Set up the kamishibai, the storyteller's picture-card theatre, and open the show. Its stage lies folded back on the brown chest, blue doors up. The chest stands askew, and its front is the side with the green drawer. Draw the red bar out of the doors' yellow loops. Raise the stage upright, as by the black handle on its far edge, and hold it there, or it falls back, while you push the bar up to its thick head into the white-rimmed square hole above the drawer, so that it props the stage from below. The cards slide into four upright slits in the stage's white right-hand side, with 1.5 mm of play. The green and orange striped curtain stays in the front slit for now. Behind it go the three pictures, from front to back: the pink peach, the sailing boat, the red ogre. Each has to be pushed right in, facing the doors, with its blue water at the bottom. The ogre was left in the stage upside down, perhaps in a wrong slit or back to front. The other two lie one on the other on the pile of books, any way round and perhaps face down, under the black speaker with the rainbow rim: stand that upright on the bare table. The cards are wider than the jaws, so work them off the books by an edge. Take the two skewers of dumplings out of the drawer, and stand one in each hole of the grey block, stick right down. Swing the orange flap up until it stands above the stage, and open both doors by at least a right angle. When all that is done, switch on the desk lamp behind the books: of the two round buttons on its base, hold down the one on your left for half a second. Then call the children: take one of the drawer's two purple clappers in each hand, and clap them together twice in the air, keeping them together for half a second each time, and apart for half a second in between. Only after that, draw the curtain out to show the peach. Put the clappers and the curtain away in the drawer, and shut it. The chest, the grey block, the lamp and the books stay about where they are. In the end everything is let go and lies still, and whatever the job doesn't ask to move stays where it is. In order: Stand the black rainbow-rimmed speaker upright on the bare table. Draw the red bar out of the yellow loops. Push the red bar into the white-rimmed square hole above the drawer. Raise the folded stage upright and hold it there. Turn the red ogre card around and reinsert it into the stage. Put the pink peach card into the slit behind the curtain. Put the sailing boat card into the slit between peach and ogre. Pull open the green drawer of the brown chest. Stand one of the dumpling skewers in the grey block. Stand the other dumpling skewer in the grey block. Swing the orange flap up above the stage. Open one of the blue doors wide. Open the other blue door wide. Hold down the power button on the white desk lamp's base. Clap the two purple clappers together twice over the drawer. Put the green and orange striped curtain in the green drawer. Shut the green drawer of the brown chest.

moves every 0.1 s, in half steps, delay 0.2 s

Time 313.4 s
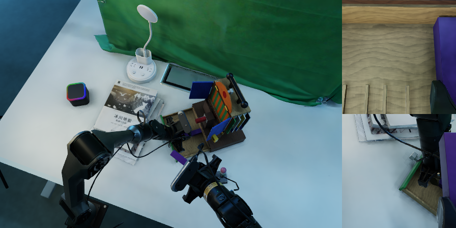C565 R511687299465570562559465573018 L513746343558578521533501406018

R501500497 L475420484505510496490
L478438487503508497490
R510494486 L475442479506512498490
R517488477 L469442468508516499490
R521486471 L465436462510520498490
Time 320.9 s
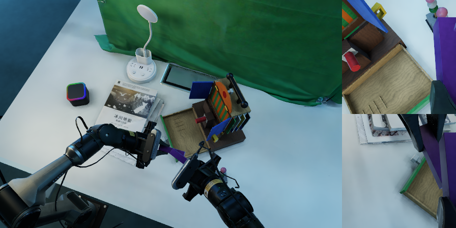C565 R510688301462569561559467574018 L494700315574567504473535410018

R502522510 L494472494
R502524510 L495472491
R502526512 L494472489
R502526510 L494474489
R502524510 L496474489
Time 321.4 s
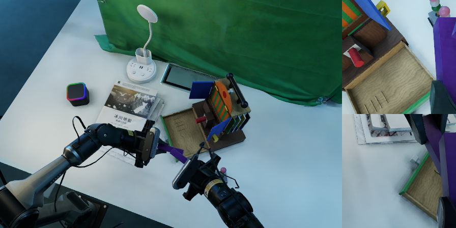C565 R511690302462568562559466573018 L493698316574567505475535410018

R502524510 L496476489
R501520508 L498480490
R500516506 L498484490
R502516506 L498486490
R502516506 L499486492
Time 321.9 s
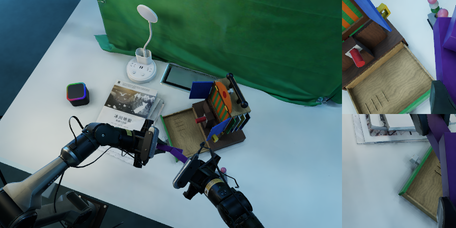C565 R511692302461568562559466573018 L492696315573568505475534409018

R502516506 L499486492
R502516506 L499486492
R501516504 L501488491
R503516501 L501488491
R504516501 L503490490
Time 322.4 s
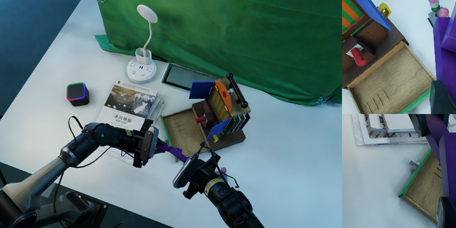C565 R510692303460567563559466573018 L492695315573568506475535410018

R504516501 L503490490
R504514499 L503492490
R506514498 L504492492
R506514498 L504492492
R506514498 L504492494
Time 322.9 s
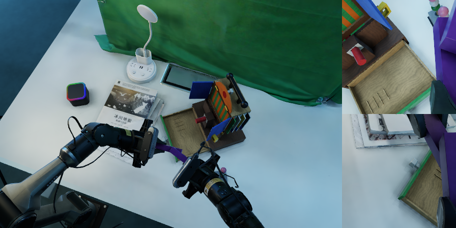C565 R510692303460566563560466573018 L492695315573568506474535410018

R506514498496500495490 L504494494
R506516498496500495490 L503494497
R506516498494500496490 L503494497
R504508494494500496490 L504502501
R504500492494500496490 L505512502
R503490490494504496490 L506530511499498498490
R503482486492506496490 L502548518497494499490
R511502500489518500490 L488556526494482502490
R516522515488528502490 L472562534492470507490
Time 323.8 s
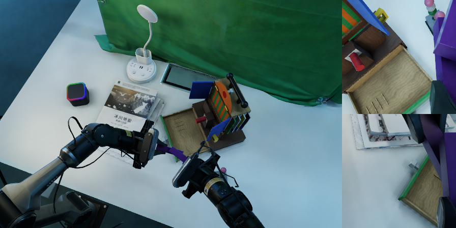C565 R510691303460567563560467573018 L493695313574567504473535410018

R519544529489536506490 L457562539489460510490
R523560534490540508490 L447554541489454510490
R520550525494530506490 L454542538495464508490
R523566522489530506490 L453538536496464508490
R516560526493530509490 L447546536495462508490
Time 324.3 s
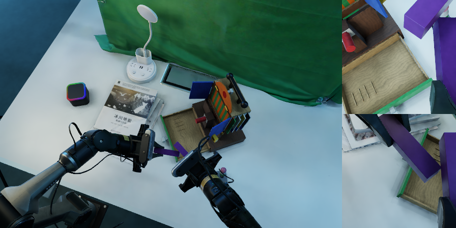C565 R512697307471570565575475561018 L490701314574567509486528405018

R504530528500524513490 L450552537493464511490
R492528537504524516490 L448554538496464512490
R484532544502524516490 L445554537496462512490
R480532545502522516490 L447554536496462512490
R475536547500520517490 L447554536495462510490
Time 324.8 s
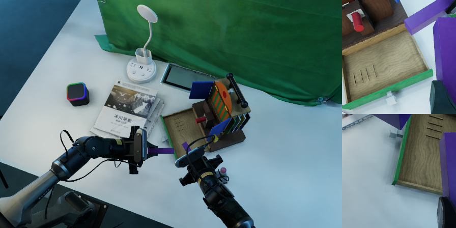C565 R516713311482575563586482547018 L485702314573566517501524403018

R470534551500518519490 L447554536495464510490
R465534555503518520490 L445552535495464510490
R471510542505512515490 L454546531497470510490
R471506538505510515490 L456546531499472509490
R472504534505508513490 L456546531500474511490
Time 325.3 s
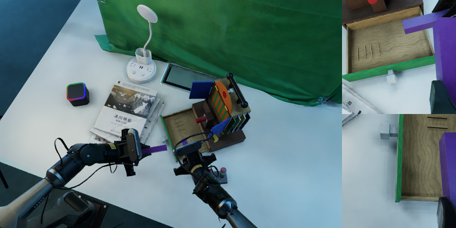C565 R514728319486578561594491533018 L479705315570567525518518403018

R471508532503508514490 L456546531500474511490
R472506529505506513490 L458542530500474511490
R475498526506504511490 L461540529500476511490
R477490525506502511490 L464540530502480510490
R478484523507502508490 L466540529502482510490
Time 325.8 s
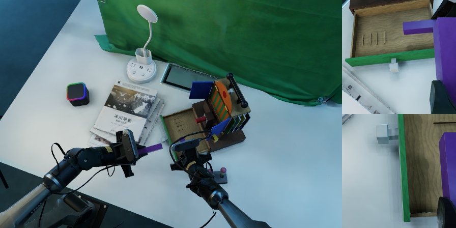C565 R512736323486579559596497526018 L476707316568567530528515405018

R478482521507502508490 L468538529502484510490
R479484518505502509490 L469536526502482510490
R477484519507500508490 L469534526502482510490
R477484519507500508490 L469536526502482510490
R479480518507500508490 L471536525502486510490
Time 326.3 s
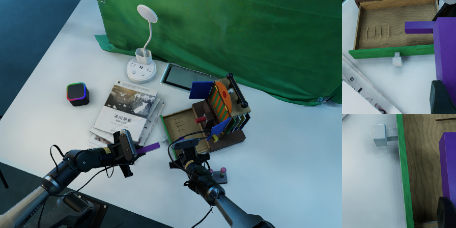C565 R511740324486580559597500523018 L474708316566567533532514406018

R480474516507498508490 L473536525502488510490
R482470515508498505490 L473534525504488511490
R482468515508498505490 L475532524504488511490
R483468512508500505490 L475532524502488510490
R483468512508498505490 L475534526502490512490
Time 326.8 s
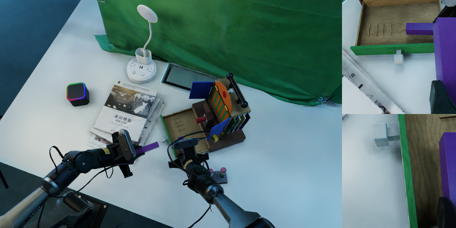C565 R510742325486580558597501522018 L473708316566567534535514407018

R486474509508498504490 L480528520502492510490
R489478506505498502490 L486518514503496508490
R493484505 L493512509
R494490502 L497508503
R497496499
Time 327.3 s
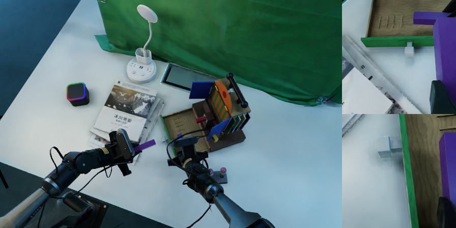C565 R509739327484578561597502522018 L470711319562568539538517409018

hold
hold
hold
hold
R501508504
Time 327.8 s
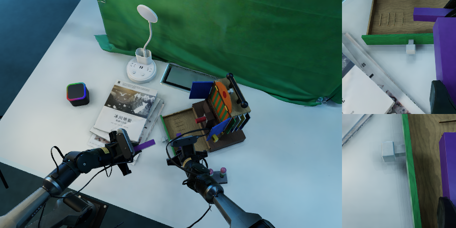C565 R508738327484577561597503523018 L470712319561569539538517409018

R500514511
R497526520
R495538527
R495540523
R500534517
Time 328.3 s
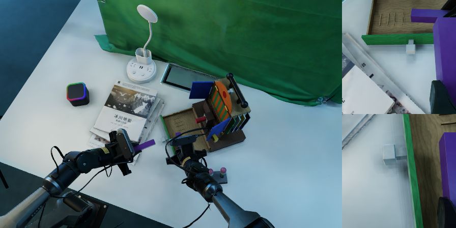C565 R507739329483577561597503523018 L470712319561569539538517409018

R502530512499502498490
R503528508
R504524505
R503518503
R503514501
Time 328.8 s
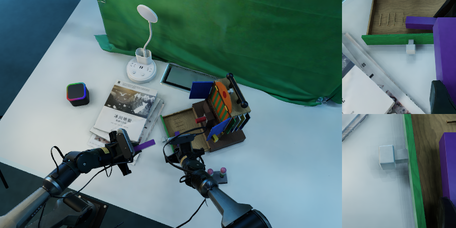C565 R507744331484577562597502522018 L470712319561569539538517409018

R504514499
R504514499
R504512499
R504506499497500499514
R503502497497500499510
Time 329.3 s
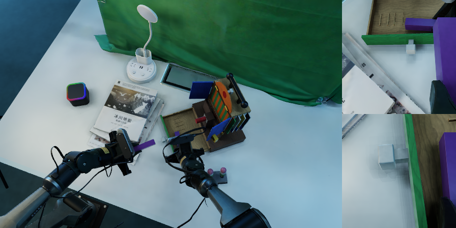C565 R506745332484577562597502522018 L470712319561569539538517409018

R504484488497500499507
R503466478
R504456471
R508454469
R508470476
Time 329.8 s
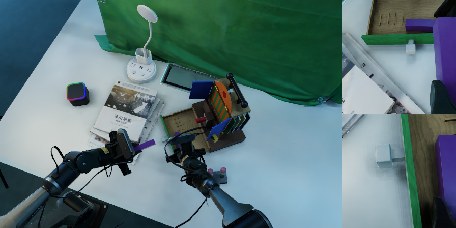C565 R507743331483578561597503523027 L470712319561569539538517409018

R507486483
R506496487
R505498490
R505498490
R503498490
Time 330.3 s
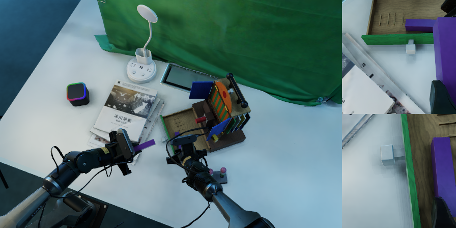C565 R508738328484578561597503522027 L470712319561569539538517409018

R502498493
R502498495
hold
hold
hold
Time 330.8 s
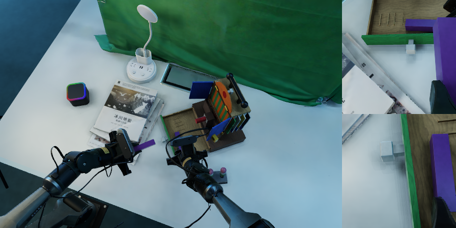C565 R508738327485578561598502522027 L470712319561569539538517409018

hold
R504490499503498503500 L501504504496496501490
R508478497506498504500 L503508508492494503490
R519454493512498509500 L505516519486486507490
R524432491517496513500 L510518528483480511490
R520444497515496512500 L509510526488484509490
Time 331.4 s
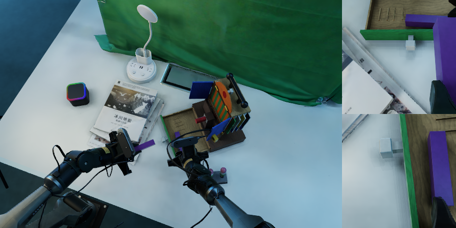C565 R509736326484578561597502522027 L470714319559572537540514409018

R521440493515496512500 L512508532490480508490
R527436486517496513500 L515512537491478510490
R524442485515496512500 L517506534492480507490
R526438484517496513485 L520508537496478506490
R529434481520494514485 L525508540496478506490
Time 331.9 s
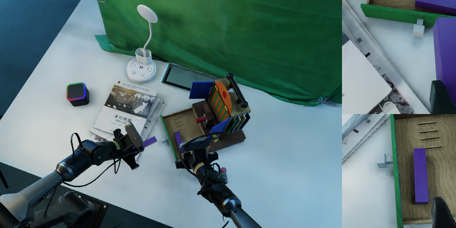C565 R515724323478570568597506524027 L471720324547582534551506414018

R526444482519496510492 L524504536498480505490
R534444488521496512500 L529504540501478504490
R544444493525496510500 L536508542503476503490
R537452497522496509500 L533504537503480501490
R544452497524496508500 L539502537506482498490
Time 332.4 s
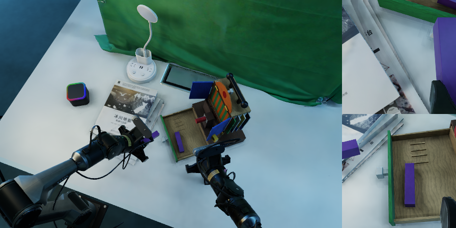C565 R523712319473559576596510526012 L474724330536587535562506422018

R551450494525496510500 L546504539506482498490
R547456494522498509500 L545502535508484497490
R545458484522494509500 L553504536509482495490
R550460473522490509500 L565506538510480492490
R535470479517490507500 L553500530510484492490
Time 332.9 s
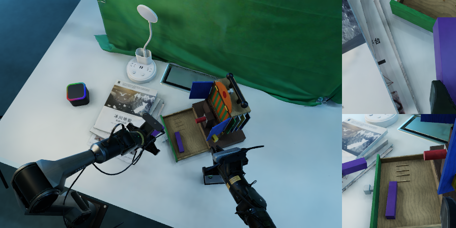C565 R534704318471546584596511528012 L480728336527588539573508432018

R520484491515488505500 L563502528511486490490
R514494503513486508500 L573506527510484488490
R520504527517490507500 L590512527511484483490
R519512542517492507500 L593512522512484481490
R515512541515496505500 L576504515511490483490
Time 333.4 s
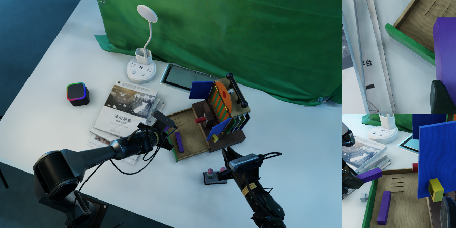C565 R542699316465534587594511533012 L491732342523586547581510443018

R521508539514500503500 L567502508509494484490
R522502537516502503500 L559500504507496485490
R523500534516502503500 L556498501505498485490
R522494530516504503500 L551496501506498487490
R518492527513502502500 L545494501505500490490
